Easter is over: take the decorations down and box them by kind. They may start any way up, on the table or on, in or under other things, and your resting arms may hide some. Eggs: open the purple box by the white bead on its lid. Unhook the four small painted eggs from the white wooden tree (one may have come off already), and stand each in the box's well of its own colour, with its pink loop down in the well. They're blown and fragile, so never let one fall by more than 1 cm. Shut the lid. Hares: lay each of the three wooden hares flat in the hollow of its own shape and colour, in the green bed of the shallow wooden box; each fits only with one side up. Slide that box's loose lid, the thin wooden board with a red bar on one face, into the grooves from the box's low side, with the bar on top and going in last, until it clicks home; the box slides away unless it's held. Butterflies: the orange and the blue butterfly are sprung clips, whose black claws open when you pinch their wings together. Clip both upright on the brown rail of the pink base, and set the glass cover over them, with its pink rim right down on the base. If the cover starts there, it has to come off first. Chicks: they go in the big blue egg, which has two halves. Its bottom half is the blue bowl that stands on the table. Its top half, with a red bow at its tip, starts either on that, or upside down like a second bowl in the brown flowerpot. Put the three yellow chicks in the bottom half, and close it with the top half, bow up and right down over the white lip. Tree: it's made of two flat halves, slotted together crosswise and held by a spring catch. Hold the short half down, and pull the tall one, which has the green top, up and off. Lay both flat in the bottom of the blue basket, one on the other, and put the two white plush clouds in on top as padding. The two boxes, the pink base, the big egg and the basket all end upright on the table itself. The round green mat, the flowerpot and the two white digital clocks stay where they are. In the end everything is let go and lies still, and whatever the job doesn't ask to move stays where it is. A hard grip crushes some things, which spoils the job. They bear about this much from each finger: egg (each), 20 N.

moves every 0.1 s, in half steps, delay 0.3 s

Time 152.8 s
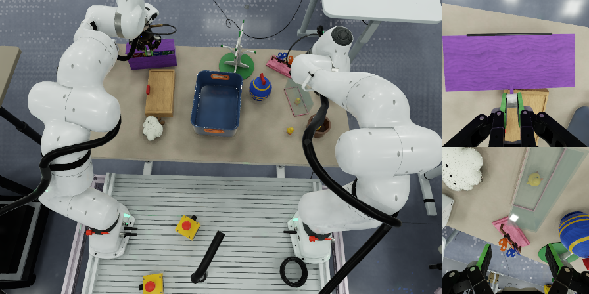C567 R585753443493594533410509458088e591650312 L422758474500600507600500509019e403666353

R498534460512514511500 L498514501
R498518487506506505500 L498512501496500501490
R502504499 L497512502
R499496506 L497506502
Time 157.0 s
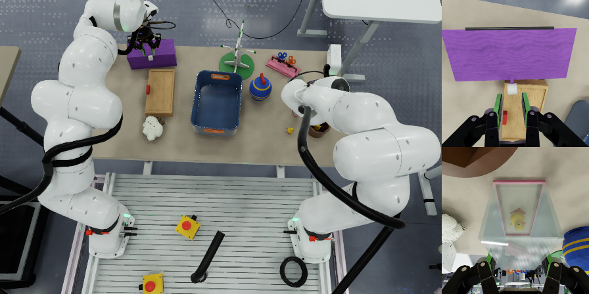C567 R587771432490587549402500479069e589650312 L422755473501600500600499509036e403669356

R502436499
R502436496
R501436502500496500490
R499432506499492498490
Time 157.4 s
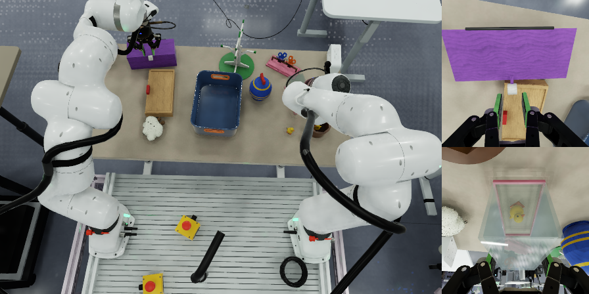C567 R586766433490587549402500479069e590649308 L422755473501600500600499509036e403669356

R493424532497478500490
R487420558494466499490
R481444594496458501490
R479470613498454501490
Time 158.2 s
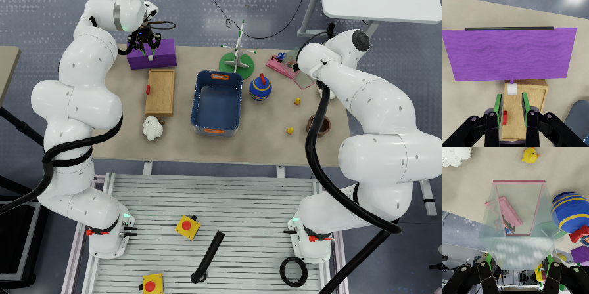C567 R581744451474588540417501445069e591650313 L422755473501600500600499509036e403669356

R483526580503470505490
R490524559502480503490
R496510525501490502490
R497496510
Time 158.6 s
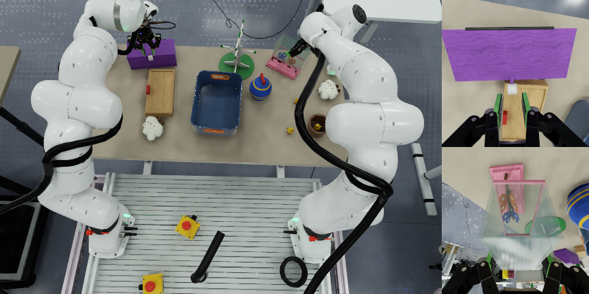C567 R576748473462587531438500422069e591659336 L422755473501600500600499509036e403669356

R502490499
R502494499
R502496499
R502496499
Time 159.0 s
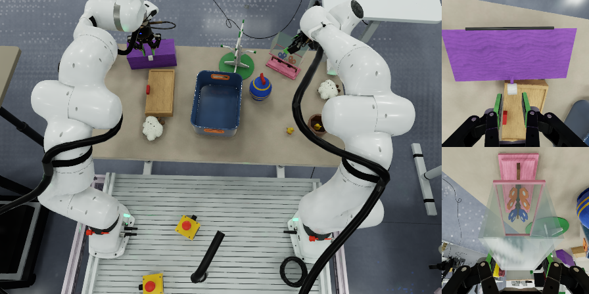C567 R575750479459586528443500418069e592664344 L422755473501600500600499509036e403669356

R502496499
hold
hold
hold
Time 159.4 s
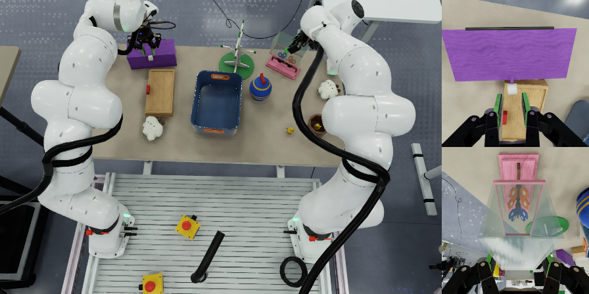C567 R575750478458586529443500418069e592664344 L422755473501600500600499509036e403669356

R498516501
R500532503
R501546504
R502546506
R500542503
R500538503
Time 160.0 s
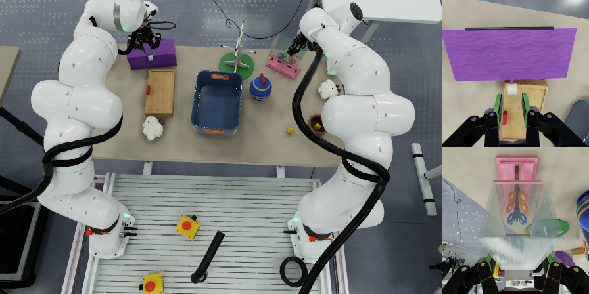C567 R575754478458586528443500418069e592665345 L422755473501600500600499509036e403669356

R501524504
R501520504
R501518504
R500524503
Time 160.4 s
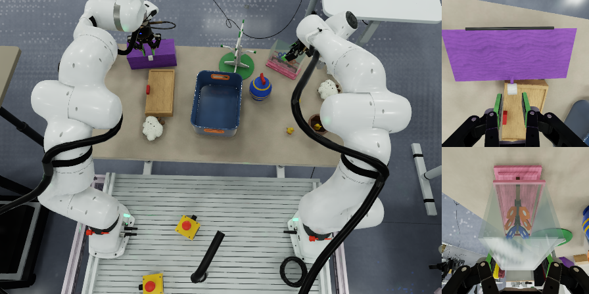C567 R575762478458586528443500418069e592667347 L422755473501600500600499509036e403669356

R501520504
R500508503
R501508502
R501514502
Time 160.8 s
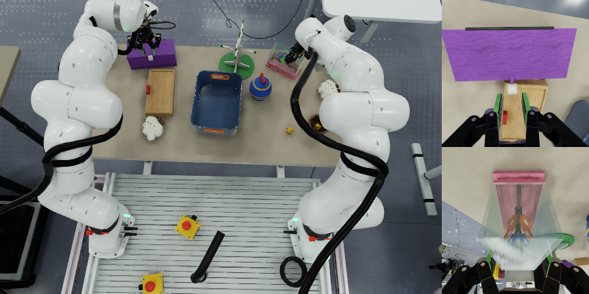C567 R575766478458586528443500418069e592668349 L422755473501600500600499509036e403669356

R500518503
R501516504
R501508504
R501506502
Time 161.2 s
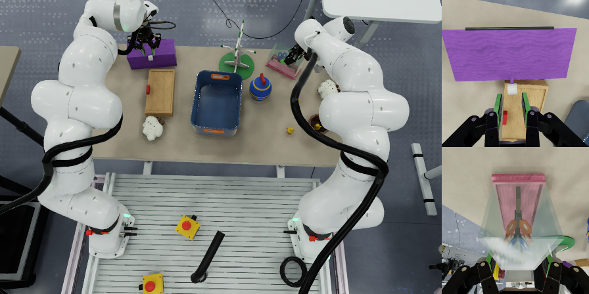C567 R575768478458586528443500418070e592668349 L422755473501600500600499509036e403669356

R501506502
R501506502
R501506502
R501506502
R501506502
R501506502
R501506502
R501504502
R501504502
R501504502
R501504502
R500504500
R502504499
R502504499
R502502499499500498516
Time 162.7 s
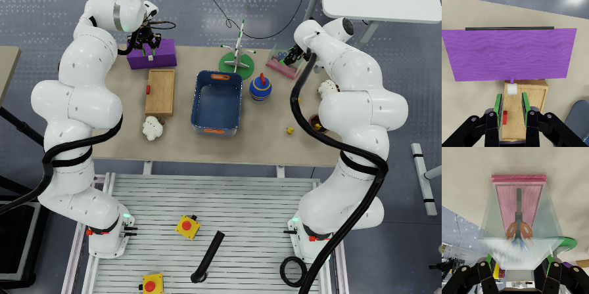C567 R575769479458586529443500418070e592669350 L422755473501600500600499509036e403669356

R502500499499500498516
R502500499499500498516
R500496500500500500510
R509470491
R520448483
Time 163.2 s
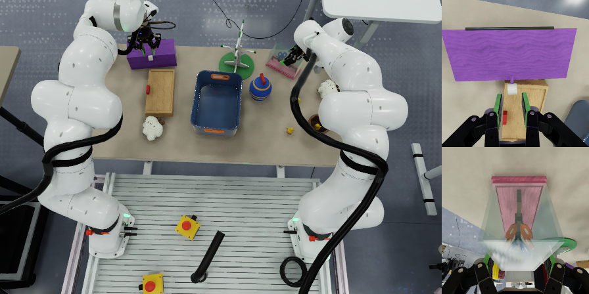C567 R575770479459586528443500418080e593669350 L422755473501600500600499509036e403669356

R519442472503488493500
R508452470505478487500
R486468466509462479500
R474470460513448474500
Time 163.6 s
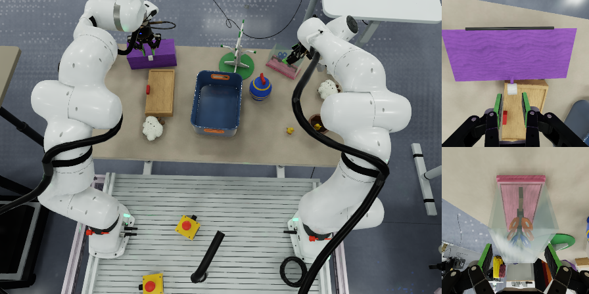C567 R578764477459586529445502417085e593667347 L422755473501600500600499509036e403669356

R469472456513444474500
R470474457512444475500
R471480459510444476500
R470480460510444476500
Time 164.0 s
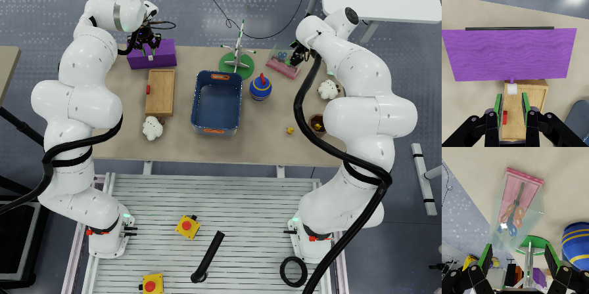C567 R575757471465590524475516405085e592662341 L422755473501600500600499509036e403669356

R470480460508442477500
R471480462508442477500
R472480464507440478500
R470482465505440479500
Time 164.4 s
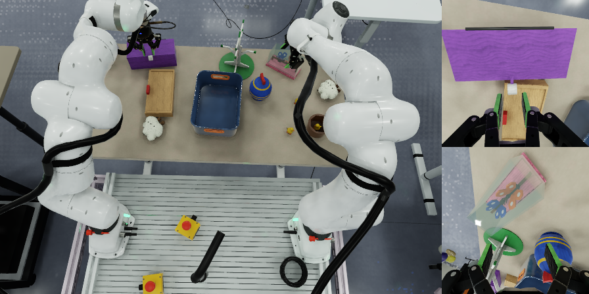C567 R568753463472594519521525406085e590659336 L422755473501600500600499509036e403669356

R469484463502440479500
R472482464503440480500
R471482462502440482500
R471482462500440483500
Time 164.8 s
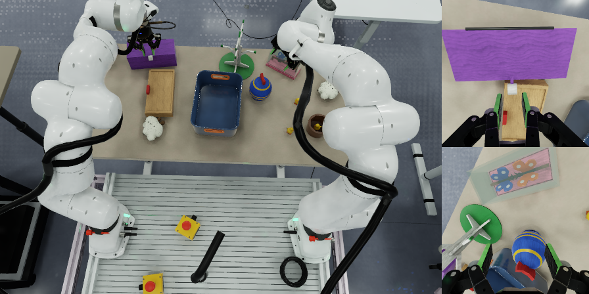C567 R561750456480597513564523427085e588657333 L422755473501600500600499509036e403669356

R468484461497440482500
R466484463497440482500
R468486461497442485500
R470490460495444486500
